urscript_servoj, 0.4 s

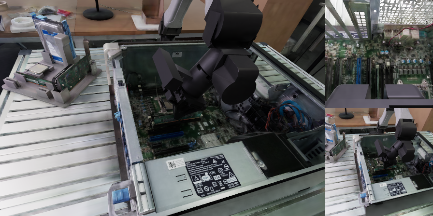R joints 25 128 105 -68 30 83, 404 137 57, 21 -46 -86, -85 -52 7, 0. Camera 723 143 398, -69 -11 -71, -27 96 11
servoj([0.4390, 2.2298, 1.8347, -1.1819, 0.5265, 1.4452])
rq_move(254)

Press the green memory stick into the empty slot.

servoj([0.4423, 2.2274, 1.8212, -1.1693, 0.5288, 1.4388])
rq_move(255)
